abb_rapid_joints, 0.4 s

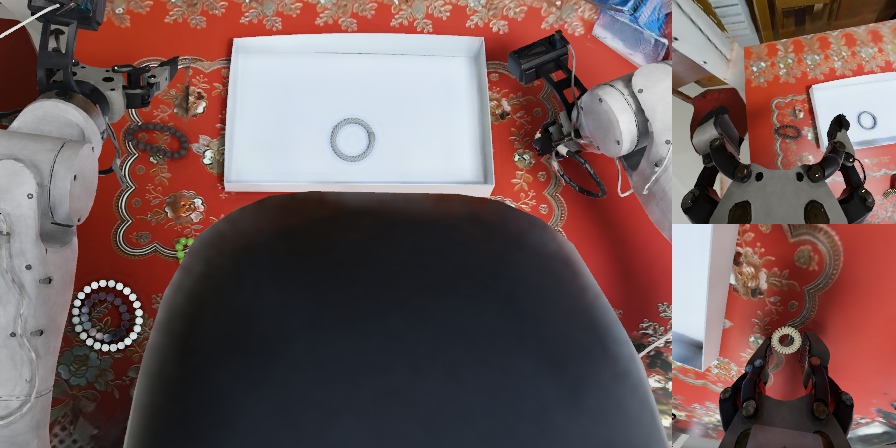R joints -33 -51 31 -65 -31 -4 63, 537 -288 13, 28 13 -95, 43 -90 0, 39. L joints 69 -76 -85 -105 73 1 -60, 563 247 198, 82 -11 -56, -15 -99 -1, 120. Camera 93 2 1041, 30 0 -95, 0 -100 0
T_ROB_R: MoveAbsJ [-32.5,-50.7,31.4,-65.1,-31.4,-4.0,62.6], vmax, fine, tool0;
T_ROB_R: g_MoveTo 39.4;
T_ROB_L: MoveAbsJ [68.6,-75.8,-84.6,-105.4,72.9,1.0,-60.0], vmax, fine, tool0;
T_ROB_L: g_MoveTo 120.2;

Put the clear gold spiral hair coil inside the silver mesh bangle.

T_ROB_R: MoveAbsJ [-30.7,-48.5,32.5,-70.8,-29.8,-1.6,67.7], vmax, fine, tool0;
T_ROB_R: g_MoveTo 34.7;
